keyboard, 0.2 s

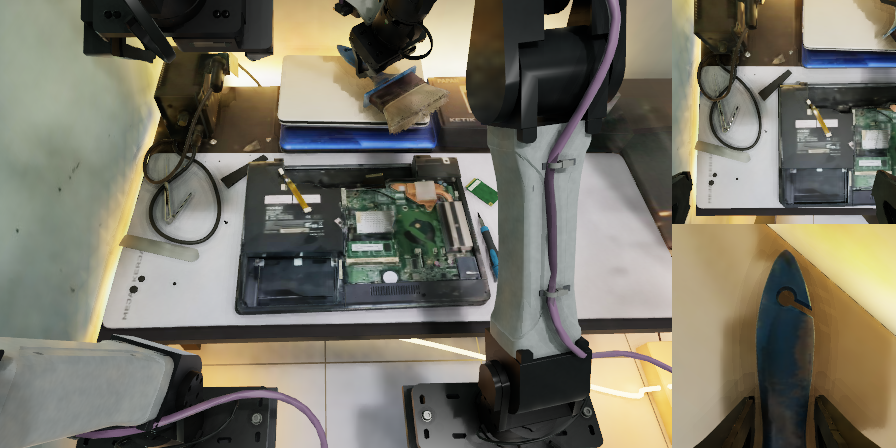R 61 469 601, -25 92 31, 76 -1 65, 30. L -117 253 347, -1 89 46, 100 0 3, 90. Camera 563, 1 84 54, 100 -1 0

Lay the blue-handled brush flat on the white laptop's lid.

R> a9 f6 w8 q3 x30
